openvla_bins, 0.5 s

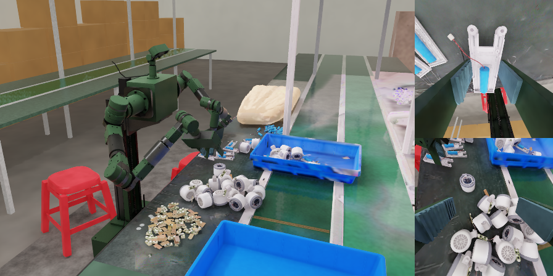R 24 67 1656, 44 54 72, 85 1 -53, 86. L 8 90 1976, -14 89 43, -58 27 -77, 39. Camera 814, 0 -94 -34

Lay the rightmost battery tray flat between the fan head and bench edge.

128 128 128 128 128 128 255 103 174 63 130 75 110 0
